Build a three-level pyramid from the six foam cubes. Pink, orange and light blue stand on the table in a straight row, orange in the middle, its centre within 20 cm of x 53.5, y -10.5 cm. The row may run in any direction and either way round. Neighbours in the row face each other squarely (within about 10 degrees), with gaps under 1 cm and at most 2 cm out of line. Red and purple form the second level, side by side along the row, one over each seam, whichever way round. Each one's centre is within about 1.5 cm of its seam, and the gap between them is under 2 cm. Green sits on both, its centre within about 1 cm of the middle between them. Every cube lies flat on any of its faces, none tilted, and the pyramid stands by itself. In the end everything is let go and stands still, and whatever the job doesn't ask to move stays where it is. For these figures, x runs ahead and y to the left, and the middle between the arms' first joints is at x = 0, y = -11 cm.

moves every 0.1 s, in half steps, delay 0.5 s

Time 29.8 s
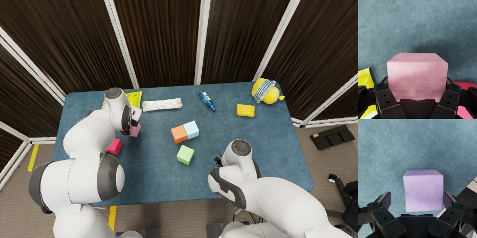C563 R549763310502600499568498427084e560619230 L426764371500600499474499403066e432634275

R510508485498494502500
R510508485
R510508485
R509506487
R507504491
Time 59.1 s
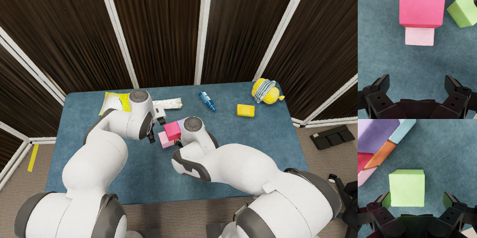C563 R505758334499600502590501457085e549621255 L455743353497600499537500407085e439622252

R477524510 L479496472503506494500
R481520510 L485494476503504494500
R483518510 L490494479505504494500
R487514511 L494494479505506494500
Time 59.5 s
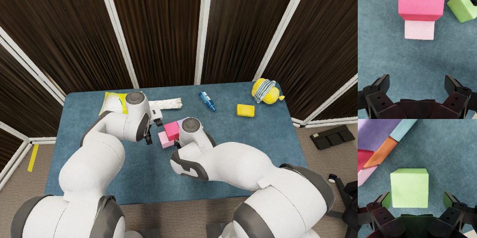C563 R503761334499600501590501456085e548622258 L451744351497600499537500407085e438622250

R487512513 L496494479505506494500
R487510511 L496494479503506494500
R487510511 L496494481503506494500
R489510511 L496494481503504494500
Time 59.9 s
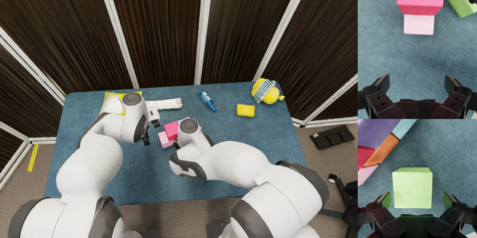C563 R502763334499600501590501456085e547623259 L449744350497600498537499407085e437621249

R489510511 L496494481503504494500
R489510511 L496494481503504494500
R489510511 L498494482503504494500
R489510511 L498494482503504494500
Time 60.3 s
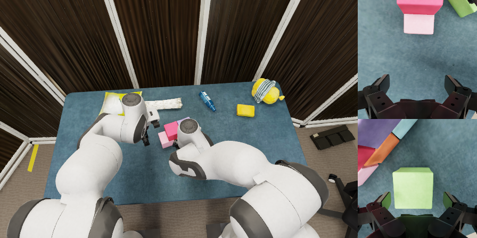C563 R502763334499600501590501456085e547623260 L449744350497600499536500407085e437621249

R489510509 L498494482503504494500
R493508507 L498494482503504494500
R498506504 L498494482503504494500
R502502502 L498494484503504494500
R504500502 L500494486
R504498502 L503496490
R504498500 L507498495
R506498501 L506500499
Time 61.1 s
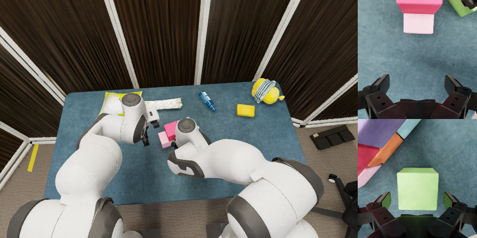C563 R500764335500600501590501457085e546624262 L449744349498600499536500407085e437621248

R506500501 L506502501
R506500501 L506502501
R506500501 L506502501
R506498501 L506502501
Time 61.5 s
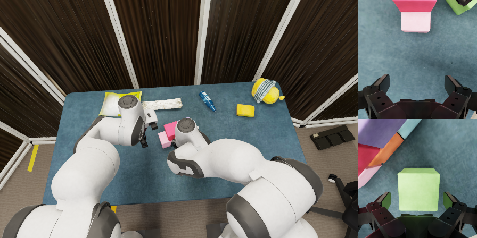C563 R499764335500600501590501457085e545624262 L448743348499600500535500406085e437621246

R506498501 L506502501
R504498500 L504502500
hold
hold
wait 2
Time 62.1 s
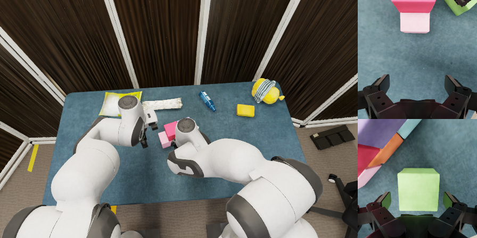C563 R500765335500600501590501457085e545624262 L448743347500600500534500406085e437620246

hold
hold
hold
hold
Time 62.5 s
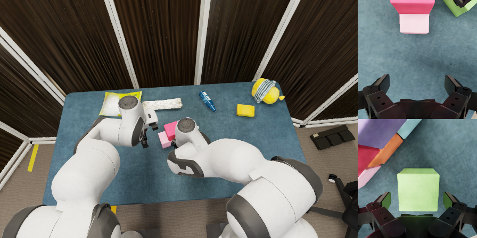C563 R500765335500600501590501457085e545624262 L449743347500600500534500406085e437620246

R500512500
R500524504
R500542504
R498556504
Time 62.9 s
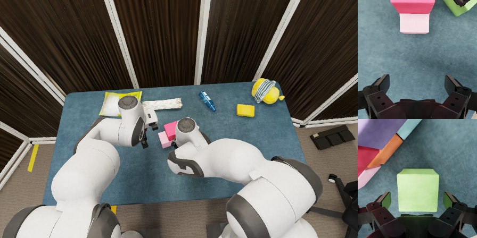C563 R500765335500600501590500457085e545624262 L449743347500600500534500406085e437620246

R495560506
R495556506
R495542506
R495528508
R495516508502502502468
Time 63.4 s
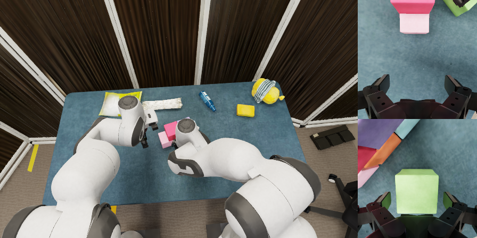C563 R500767335500600500590500457085e545625264 L449743347500600500534500406085e437620246

R495508508502502502468
R495506506502502502472
R495504506502500502481
R496506504502500502487
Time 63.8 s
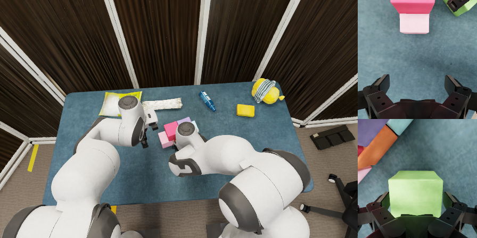C563 R501775335501600500590499457085e542627269 L449743347500600500534500406085e437620246

R496506504502500502487
R498484500502500502487
R500464496
R500424496
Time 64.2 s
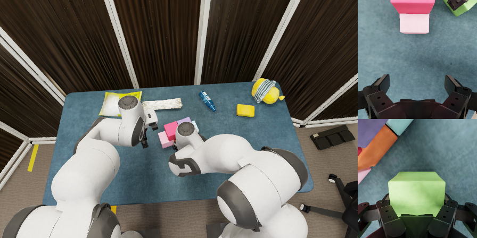C563 R500775335501600500590499456066e542627270 L449743347500600500534500406085e437620246

R501388494
R500362496
R496348496
R495388489
R496432485
R498472482
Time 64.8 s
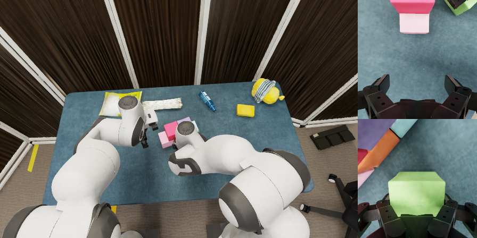C563 R500770336501600500590499456066e544626266 L449743347500600500534500406085e437621246

R498496482496498504490
R498504482496498504490
R498504484496498504490
R498504484496498504490
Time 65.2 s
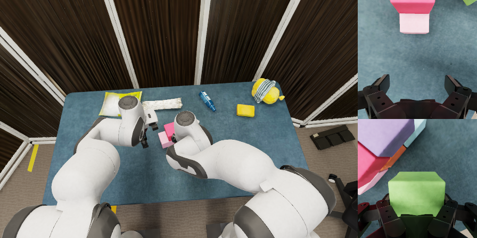C563 R500751338501600503589500455066e549621255 L449743347500600500534500406085e437621246

R498504484496498504490
R498504486496498504490
R498502486496498504490
R499502488
R499500490
R501500492
R501500492
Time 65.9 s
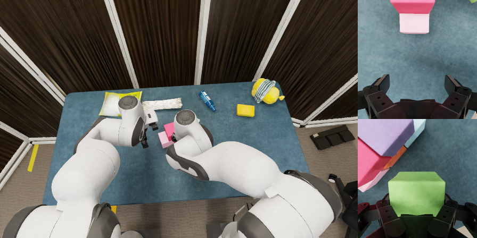C563 R500750337501600502589500455066e550621253 L449743347500600500534500406085e437621246

R501500492
R501500492
R501500492
R501500492
R502498496
R502498496
R502496498
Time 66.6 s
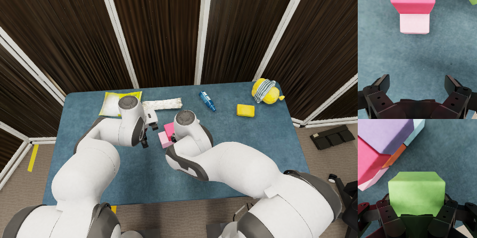C563 R500751336501600501589500455066e550621253 L449743348500600500534500406085e437621246

R502496498
R502496498
R502496498
R502496498
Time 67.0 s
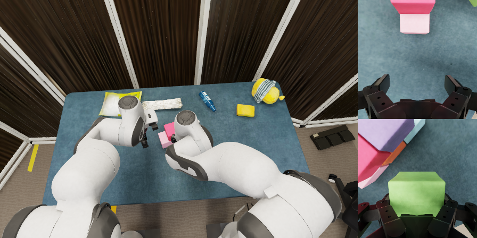C563 R500751336500600500590500456066e550621253 L449743348500600500534500406085e437621246

R502496498
R502496498
hold
hold
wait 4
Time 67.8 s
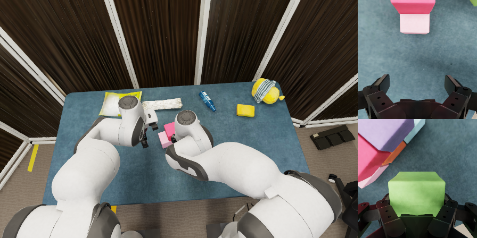C563 R500751336500600500590500456066e550621253 L449743348500600500534500406085e437621246

hold
R500474502
R500446504
R497424512500506500490
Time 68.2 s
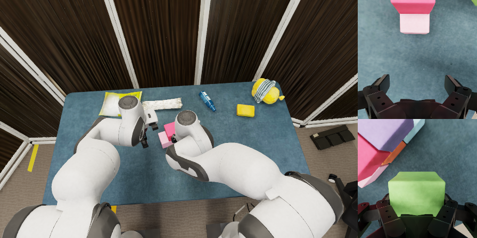C563 R500750335500600501590500456066e550621252 L449743348500600500534500406085e437621246

R493410523502512502490
R488418537502528500490
R487432549502542500490
R481456560500552500490
R478474568498556498490
R476492576498558498490
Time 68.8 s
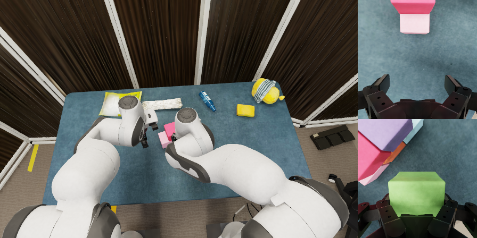C563 R500743336500600500589500455066e552620249 L449743348500600500534500406085e437621246

R473506583498558498490
R472514587498558498490
R472518589496558496490
R474520588496556496490
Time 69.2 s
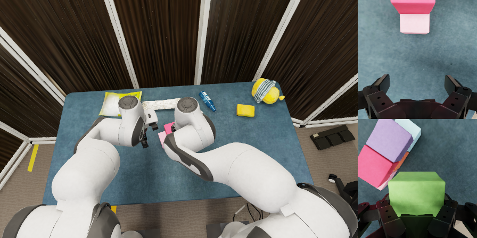C563 R499733342499600502579502439066e552620247 L449743348500600500534500406085e437621246

R477520582499552494490
R482520572499544494490
R487524561501532492490
R492528551501520492490
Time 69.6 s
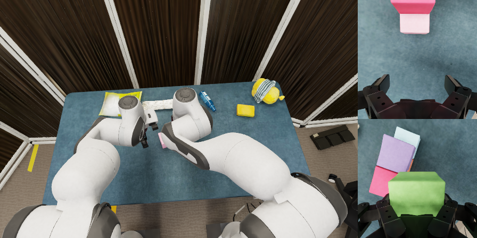C563 R496732351497600501560503420066e550621254 L449743348500600500534500406085e437621246

R497528542501514492490
R498528538501510492490
R500526536503508494490
R500526536503508494490
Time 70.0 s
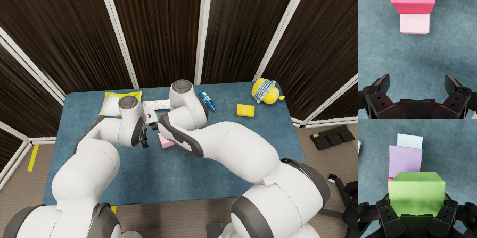C563 R493733358497600500542501409066e547623261 L449743348500600500534500406085e437621246

R500526538503508494490
R498522536505508494490
R498520534505508494490
R499516530505506494490
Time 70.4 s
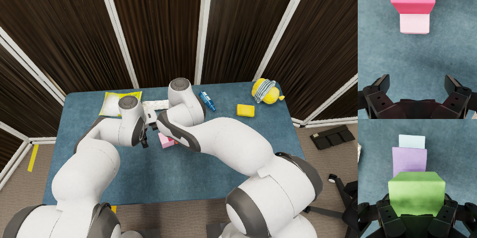C563 R492736361498600499539500408066e546625265 L449743348500600500534500406085e437621246

R499514528505506494490
R499512528507506495490
R499512528507506495490
R499512526507506495490
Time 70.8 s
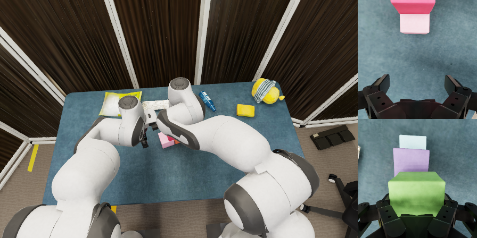C563 R492738362498600498538499408066e545626267 L449743348500600500534500406085e437621246

R499512526505506494490
R499512526505506494490
R499512526505506494490
R501512526505506494490
R501512526505506494490
R499512524505504494490
R498510520505504494490
R498508518504504496490
R498506516504504496490
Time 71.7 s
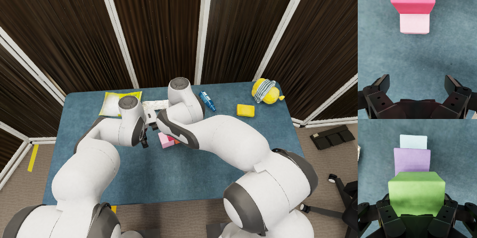C563 R492738363498600499538499407066e545626268 L449743348500600500534500406085e437621246

R498506516504504496490
R498506516504504496490
R498506516504504496490
R498508516504504496490
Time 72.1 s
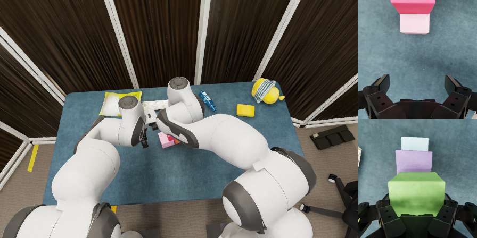C563 R492739364499600499537499407066e545626269 L449743348500600500534500406085e437621246

R498508516504504496490
R496508514
R497506512
R497506512
R497504508
R497504508
R497502506
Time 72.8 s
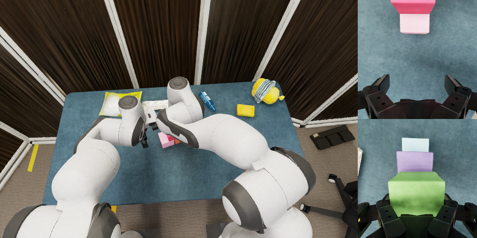C563 R492739364500600500536500407066e545627269 L449743348500600500534500406085e437621246

R497502506
R497502506
R499504506
R499504506
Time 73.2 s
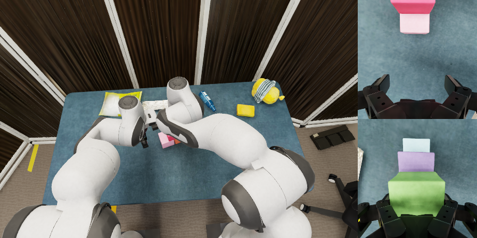C563 R492739365500600500536500407066e544627269 L449743348500600500534500406085e437621246

R500504504
R498502504
R498502504
R498502504
R500502504
R500502504
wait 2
R500502502500500500519
R500504502500500500519
R500504502500500500519
R500504502500500500510
R500456496
R503410492
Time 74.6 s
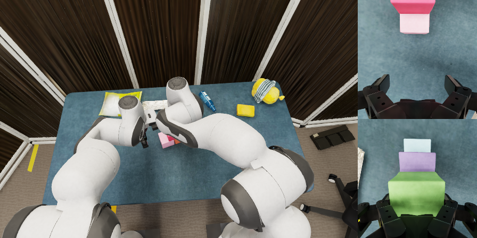C563 R492739365500600501536500407066e544627270 L449743348500600500534500406085e437621246

R503374494
R503352492
R503386488
R504432484
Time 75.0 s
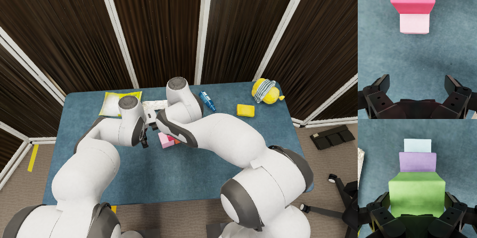C563 R492739366500600501536501407085e544627269 L449743348500600500534500406085e437621246

R504474480
R504498480494498499500
R504502482494498499500
R504502482
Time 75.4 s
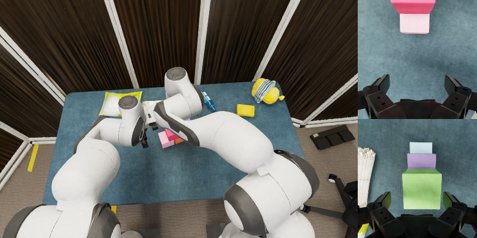C563 R491722368500600503535502406084e546625266 L449743348500600500534500406085e437621246

R504502482
R504502482
R504502482
R504500482
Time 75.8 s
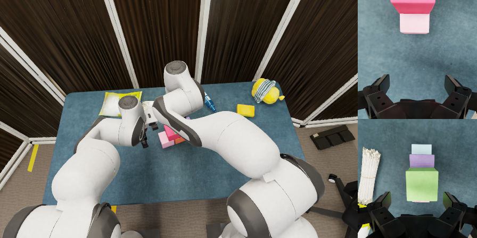C563 R491718368500600503535503406084e546624264 L449743348500600500534500406085e437621246

R502500486
R501498488
R499498490
R499498490
R499498490
R501498490
R501498492
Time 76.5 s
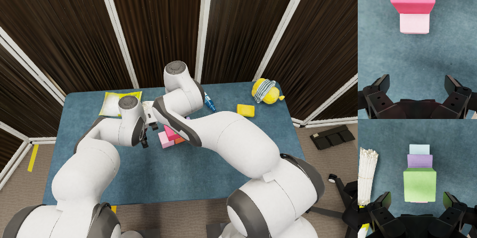C563 R492719367501600502535501406084e546624264 L449743348500600500534500406085e437621246

R501498492
R501498492
R501498492
R501498492
R501498492
R501498492
R499496494
R499496494
R500496496
R500496496
R500496496
R500496496
R500496496
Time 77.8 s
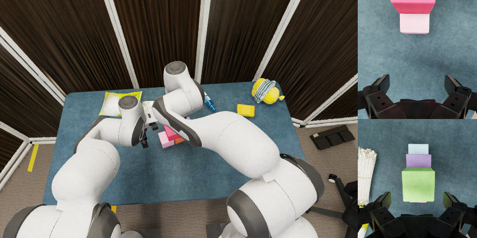C563 R492719366501600501535500407084e546624263 L449743348500600500534500406085e437621246

hold
hold
hold
hold
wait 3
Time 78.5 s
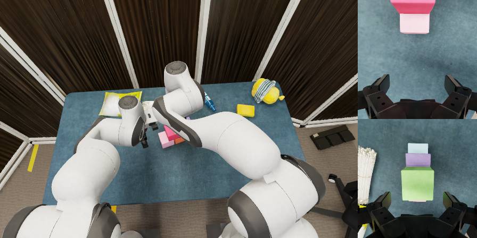C563 R492718365501600501536501407084e547624263 L449743348500600500534500406085e437621246

hold
hold
hold
hold
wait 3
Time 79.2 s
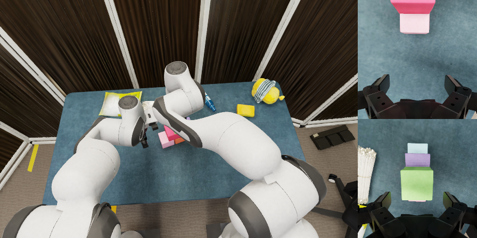C563 R492718365501600501536501407084e547624263 L449743348500600500534500406085e437621246

hold
hold
hold
hold
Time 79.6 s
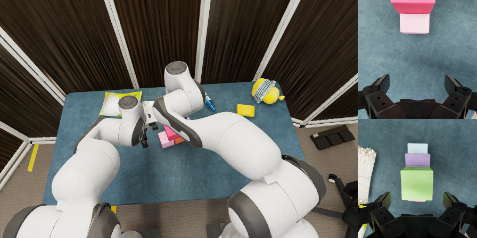C563 R492718365501600501536501407084e547624263 L449743348500600500534500406085e437621246

done
